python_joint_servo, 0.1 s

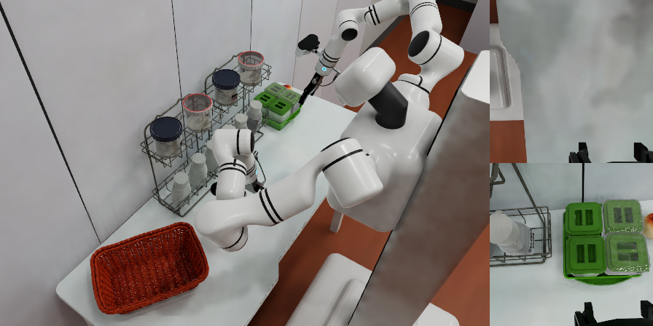R joints 39 46 -148 -95 80 44 40, 372 -375 155, 31 -1 -95, -5 -100 -1, 61. L joints -34 -83 118 111 -69 -81 -151, 277 111 155, 8 -34 -94, 100 3 7, 61. Camera -144 757 1102, 39 -56 -73, -82 -58 1
right.servo_j([0.680, 0.806, -2.576, -1.657, 1.392, 0.774, 0.706])
right.gripper.move(0.061)
left.servo_j([-0.601, -1.446, 2.063, 1.934, -1.199, -1.408, -2.636])
left.gripper.move(0.061)

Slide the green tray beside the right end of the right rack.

finish()
